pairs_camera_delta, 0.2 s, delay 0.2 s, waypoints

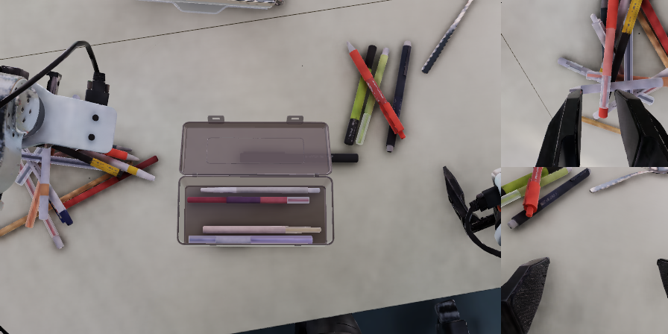R 282 -6 828, -26 -75 61, 92 -38 -7, 82. L -221 -46 766, 3 5 100, -18 98 -4, 25. Camera 844, 0 -21 -98

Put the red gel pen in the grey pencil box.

L: position x=-2 y=+8 z=+28 rotation rx=+0.2 ry=-0.2 rz=+0.5 grip=-1
